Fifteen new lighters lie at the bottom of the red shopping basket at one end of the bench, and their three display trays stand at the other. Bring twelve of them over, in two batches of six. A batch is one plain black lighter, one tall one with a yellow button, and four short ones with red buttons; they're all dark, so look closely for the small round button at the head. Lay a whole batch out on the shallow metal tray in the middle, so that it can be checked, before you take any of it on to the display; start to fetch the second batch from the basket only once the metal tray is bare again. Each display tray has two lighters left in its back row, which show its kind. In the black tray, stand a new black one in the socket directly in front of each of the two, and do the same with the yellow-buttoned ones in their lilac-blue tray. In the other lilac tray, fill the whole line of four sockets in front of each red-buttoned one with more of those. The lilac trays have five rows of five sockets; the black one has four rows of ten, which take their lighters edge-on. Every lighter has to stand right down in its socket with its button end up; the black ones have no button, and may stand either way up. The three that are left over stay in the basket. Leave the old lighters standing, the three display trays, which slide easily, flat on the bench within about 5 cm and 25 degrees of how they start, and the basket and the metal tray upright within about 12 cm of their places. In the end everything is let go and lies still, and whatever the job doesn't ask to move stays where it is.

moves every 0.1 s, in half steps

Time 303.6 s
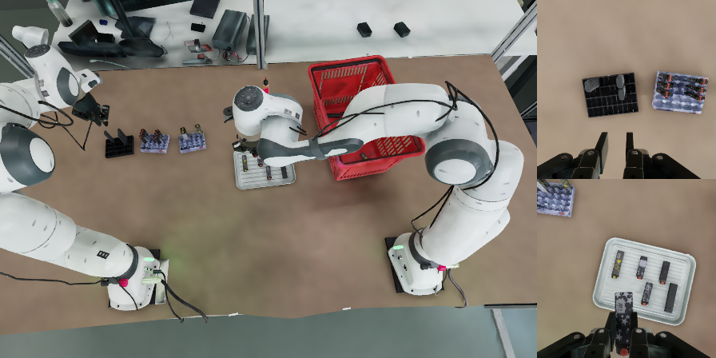C566 R483733383498598519594496534019e597637336 L336741420500600500600500506022e365624314

R483674523513556510490
R489672517512536507490
R489668512510520506490
R487658507510510503490
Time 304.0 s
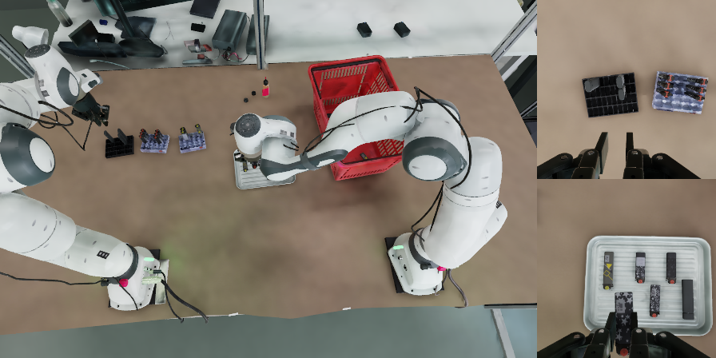C566 R483758385499598522598497517019e589645341 L336741420500600500600500506022e365624314

R487648507507506504490
R486630504507504504490
R485618506507504504490
R485598506508504502490
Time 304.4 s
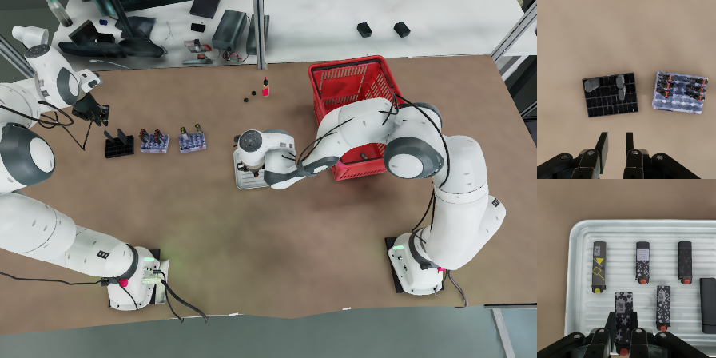C566 R483776385499598522599497516019e584652344 L336741420500600500600500506022e365624314

R484584505508504502490
R479564504508504502490
R478552506507502504490
R478534506507502504490
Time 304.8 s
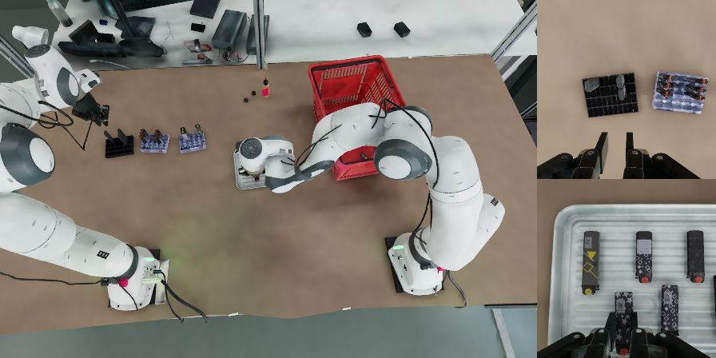C566 R484786385500598522599496516019e581657346 L336741420500600500600500506022e365624314

R480522507507502504490
R482514508507502504490
R483512506509502505490
R483512506508502502490
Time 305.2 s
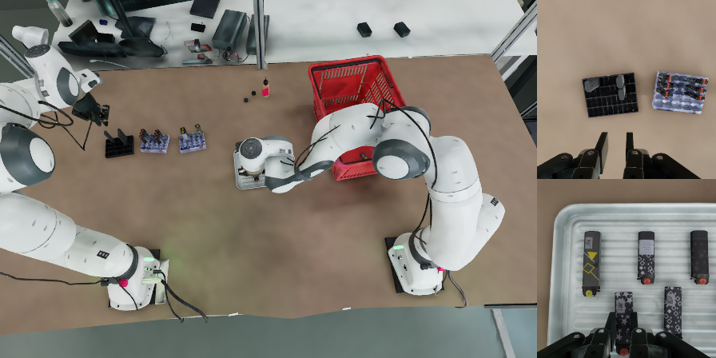C566 R483787385500598522599497516019e580658346 L336741420500600500600500506022e365624314

R484512505508502502490
R486512501505502503490
R488510500
R494506503
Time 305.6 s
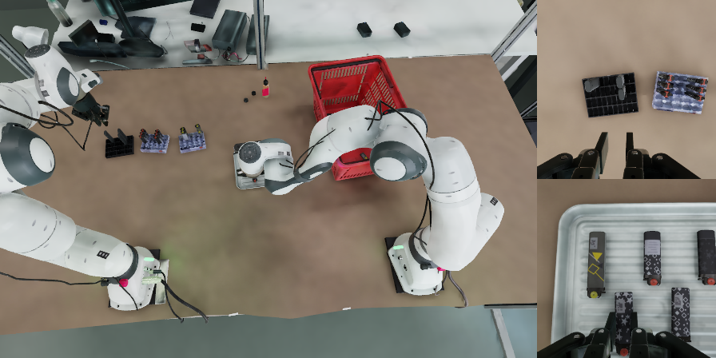C566 R482788385499597524599498515019e579659346 L336741420500600500600500506022e365624314

R498502503
R500498504
hold
hold
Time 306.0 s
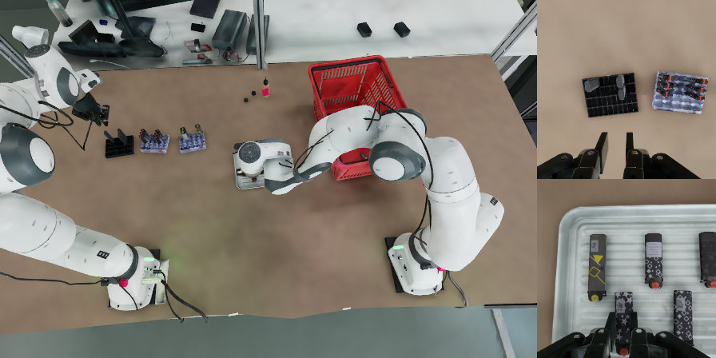C566 R481789386498597525599498515019e579660346 L336741420500600500600500506022e365624314

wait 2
R504498497
R504498497
R504498497
R504498497
R504498497500500500514
R504498497500500500509
R504496497500500500509
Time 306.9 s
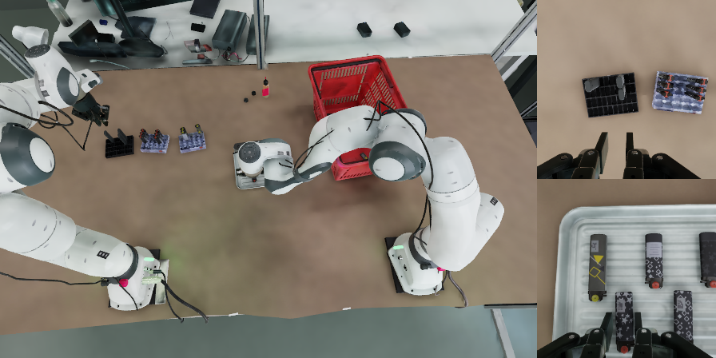C566 R481789386498597525599498515028e579660346 L336741420500600500600500506022e365624314

R504496497
R504482497
R504466497
R507458508498482495507
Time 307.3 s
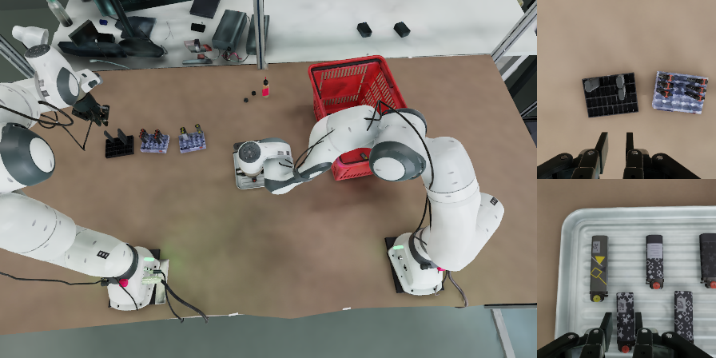C566 R480788386498597525599498515028e579659346 L336741420500600500600500506022e365624314

R512452520497462489507
R518462526495440481506
R523474529494428478500
R520484525492422477500
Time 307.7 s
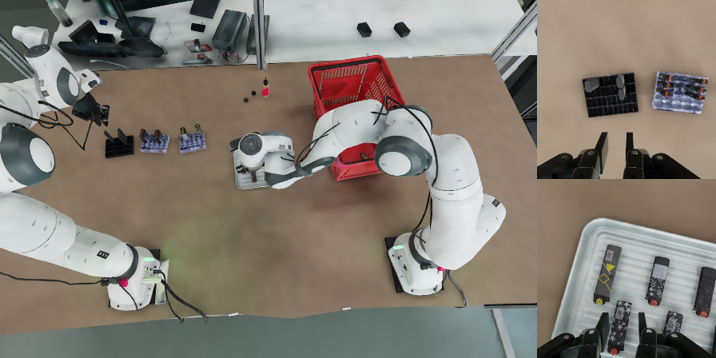C566 R481783390497597525592493538035e582658348 L336741420500600500600500506022e365624314

R515492522492420477500
R510496519490418476500
R506500517489418478500
R501504519488418480500
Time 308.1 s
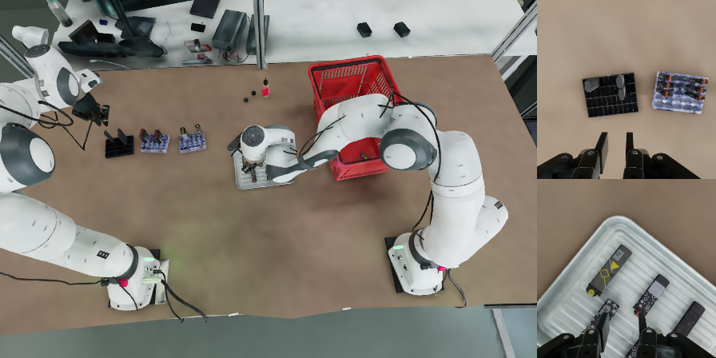C566 R484781393498598522564484575035e586658352 L336741420500600500600500506022e365624314

R497508521488418480500
R497510521487416482500
R496512523487416482500
R496510523488416484500
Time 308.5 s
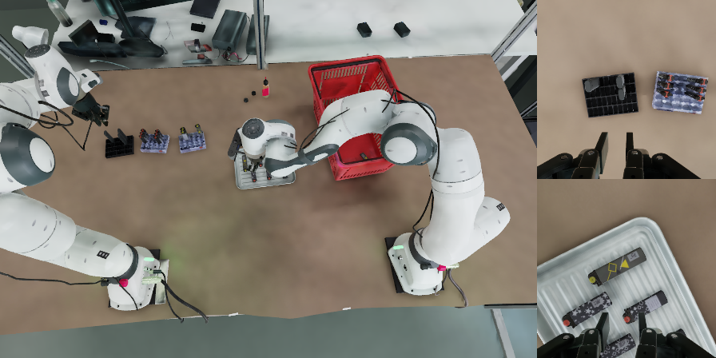C566 R485781396499598519531483593035e587660355 L336741420500600500600500506022e365624314

R496510523488416484500
R496508523490416485500
R497508521489416487500
R497508521489416487500
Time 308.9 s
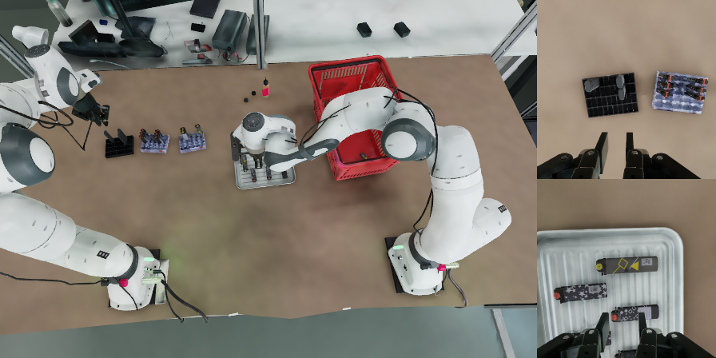C566 R486781399499599515484485597035e589663359 L336741420500600500600500506022e365624314

R497508521489416487500
R497508521488414489500
R498510520488414489500
R498510520487414490500
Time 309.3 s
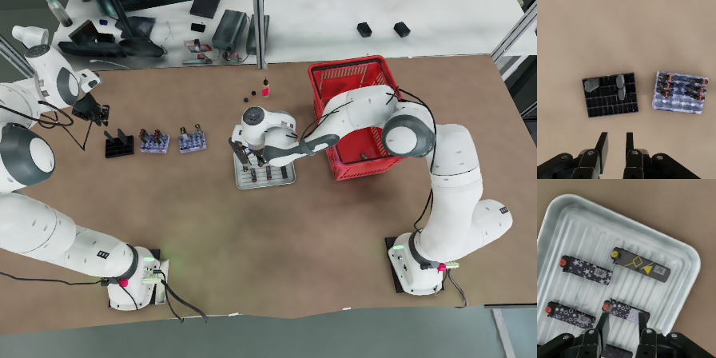C566 R486781402499599512448489585035e591665361 L336741420500600500600500506022e365624314

R498510520487416490500
R497510517487416490500
R497510517486416492500
R498512515488414493500
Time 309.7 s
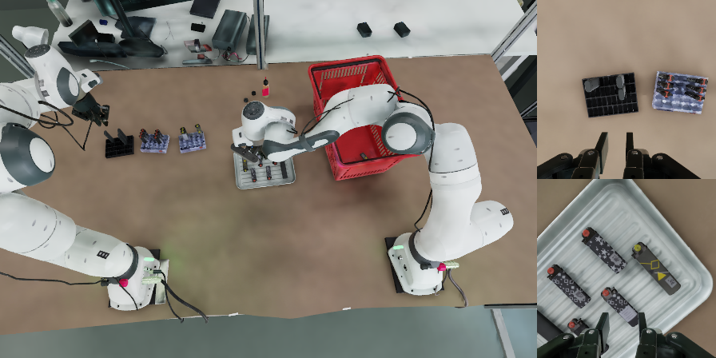C566 R487781404499600508414495551035e592669364 L336741420500600500600500506022e365624314

R498512515487414495500
R499514513487414495500
R500514512487414495500
R500518516487426495500
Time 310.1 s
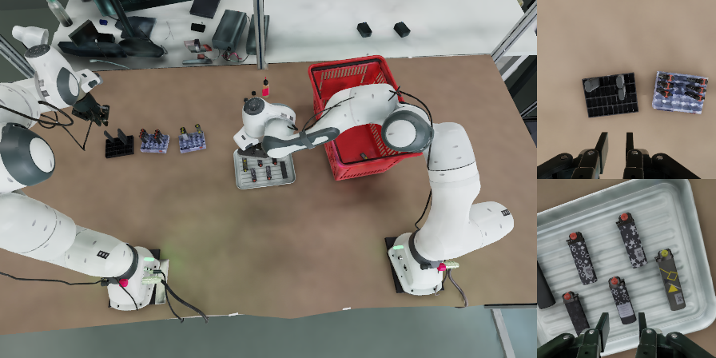C566 R487782407499600505401499510034e593672366 L336741420500600500600500506022e365624314

R501524519488440498500
R502530517489462499500
R502536513489478499500
R501530507491488500500
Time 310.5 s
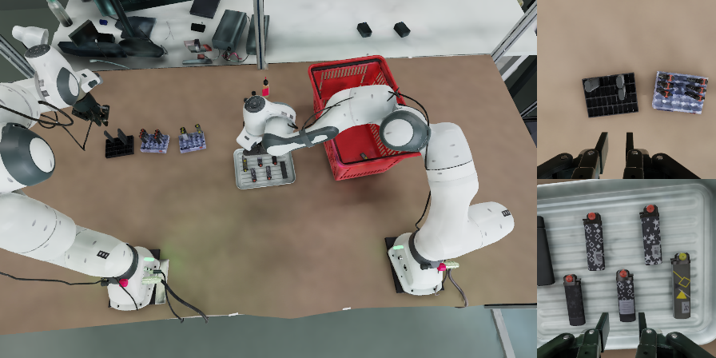C566 R487785409500600504400500492034e593675368 L336741420500600500600500506022e365624314

R498520503492492498500
R497512501492492498500
R497506501494494499500
R498506499494494499500
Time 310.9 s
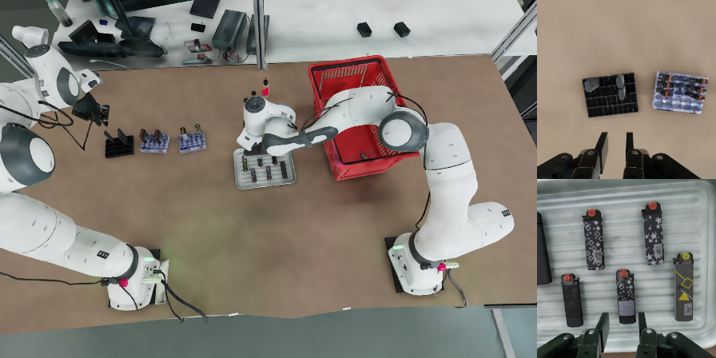C566 R487786409500600503400500491034e593677368 L336741420500600500600500506022e365624314

R498506499494494499500
R500506500494496499500
R499506502
R499504502
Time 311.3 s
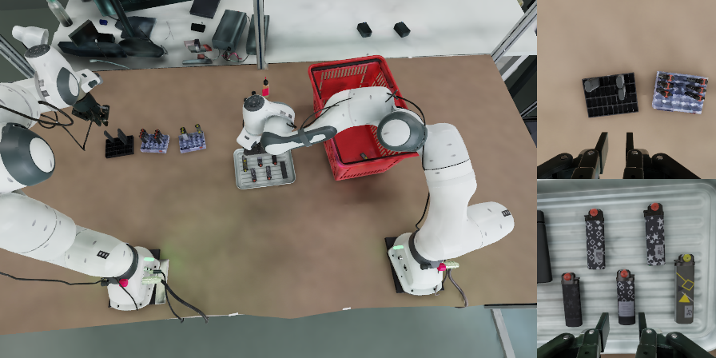C566 R487787409500600501401500489034e592679369 L336741420500600500600500506022e365624314

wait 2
R502498497
R502496497
R504498497
R504498497
R505498498
R503502495
R500504491
R500508491
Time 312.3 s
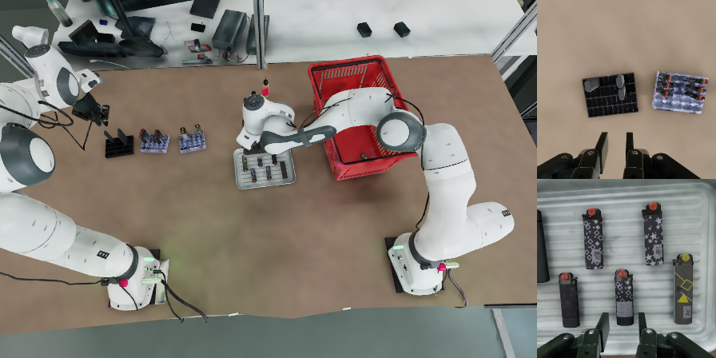C566 R487787409500600500401500489034e592680369 L336741420500600500600500506022e365624314

R500510491
R499512493
R498514495
R497516496
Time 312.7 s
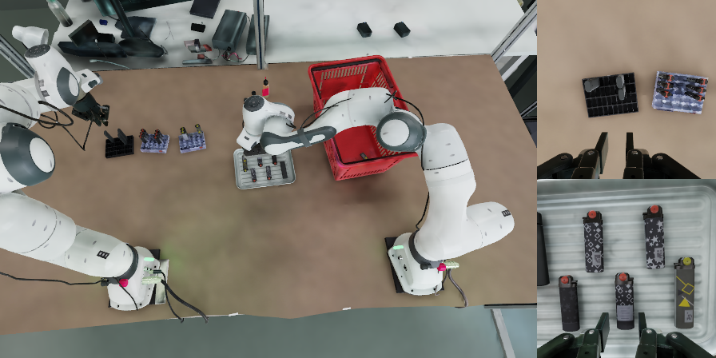C566 R487788408500600499401500488034e592680369 L336741420500600500600500506022e365624314

R498516499
R498516499
R497514501
R496512503
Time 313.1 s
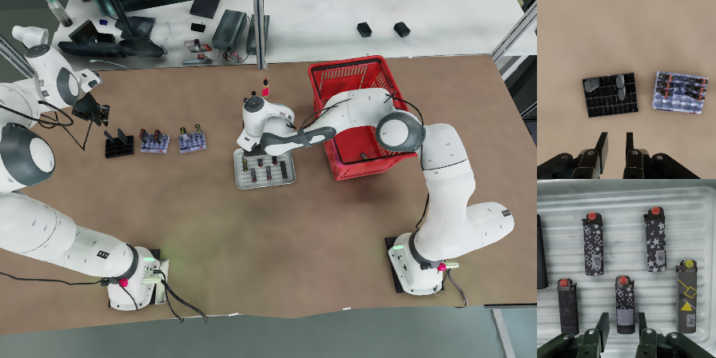C566 R487789408500600499401500488034e592681369 L336741420500600500600500506022e365624314

R496512503
R495510504
R495510504
R495508504
R495508504
R494506503
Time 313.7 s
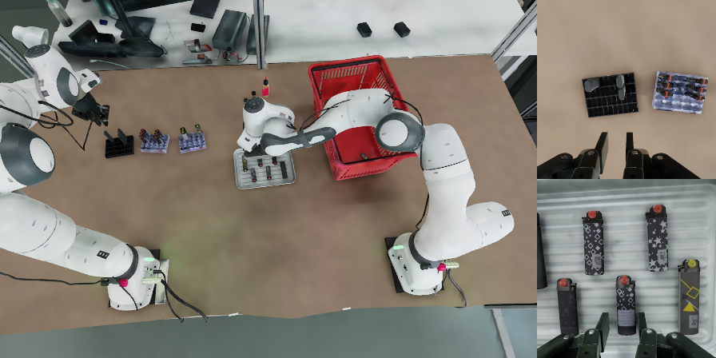C566 R487790408501600499401500488034e592681369 L336741420500600500600500506022e365624314

R495504502
R496500500502502501465
R497498501500502500465
R499498502500502500467 L543476489504508497524
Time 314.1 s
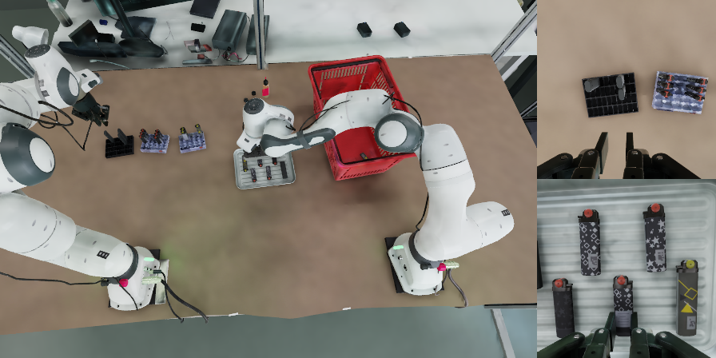C566 R487791408500600500401500488019e592681369 L336741420500600500600500506023e365623313

R499498502500502500480 L584454480507518495524
R487450499497508505481 L630444467515532490523
R475404495494516510481 L660442451520542488510
R454368488486532522490 L670448436524548486500
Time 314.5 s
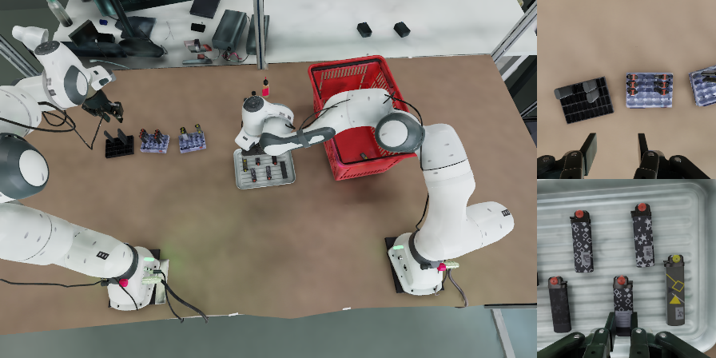C566 R483786408496600500400496493019e592680369 L353735419505600504600496491046e365622306

R444348481477546533490 L670454432528550486500
R442348477467556539490 L668460435529552484500
R443356475462560540490 L667464437529550484500
R448372471455558539490 L671466439529550482500
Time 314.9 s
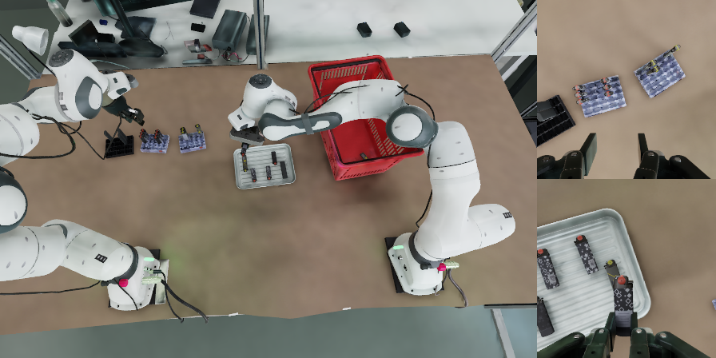C566 R472764408475596491405477523019e597675370 L378729413513598513593492465046e362620292

R449382467451558539490 L672466442529550482500
R453394465447556537490 L672466442529550482500
R457400467444554535490 L671464444529550482500
R461412467438550534490 L669464443529550482500
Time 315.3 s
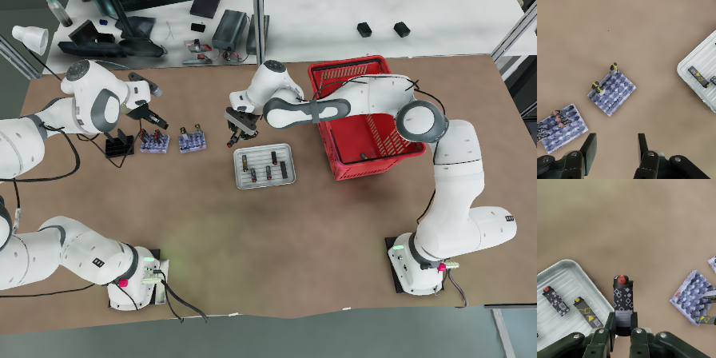C566 R463749406453586480422470556019e602673372 L404724407525595520580491441046e359621285

R465418469435548535490 L668462444527548481500
R467430473431546535490 L663464444527548481500
R471440475426544534490 L658464446526548482500
R476450477423540535490 L646470451526548482500
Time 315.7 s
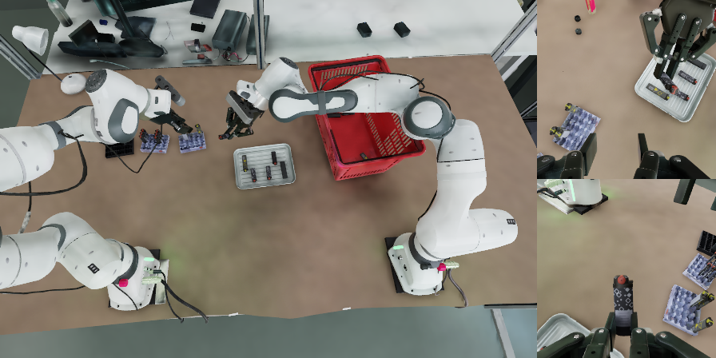C566 R458740404435570470443481580019e608676375 L429720401538590523561494421046e356621284

R479454479422538534490 L637476455526548482500
R486462483442526527490 L610502470520536484500
R493470484463514518490 L588528485513524489500
R497470485477506512490 L562552500507512495500
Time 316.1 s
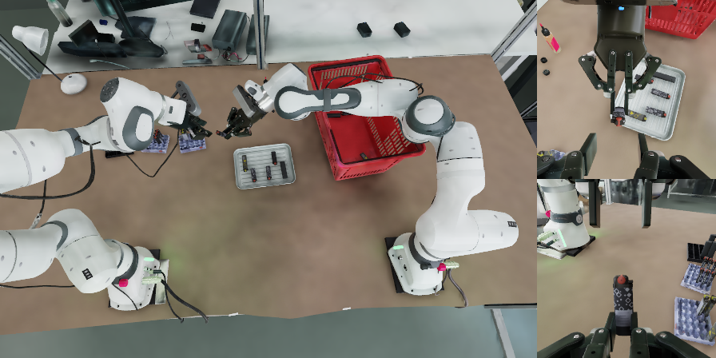C566 R456739403424555465456497590019e612683379 L446718396549584522545498410046e356621288

R497468485485502510490 L545564514505504498500
R497468485489500508490 L533560518
R501472487492500507490 L526550519
R503482490494500506490 L516530516
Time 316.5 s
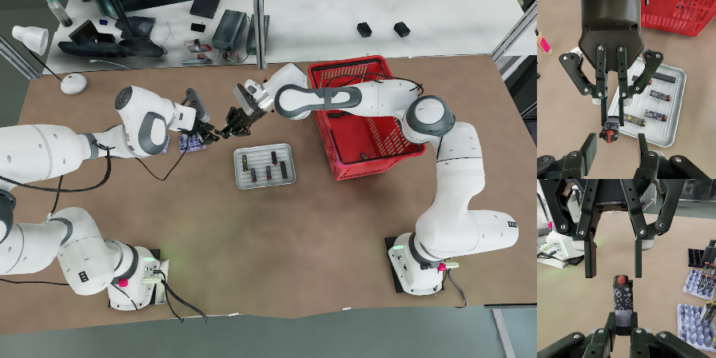C566 R455736402423551463457500590019e613684379 L451726397549584522543498410046e361621294

R506492494 L511514513
R505498496 L508504511
L505500507
L505502507
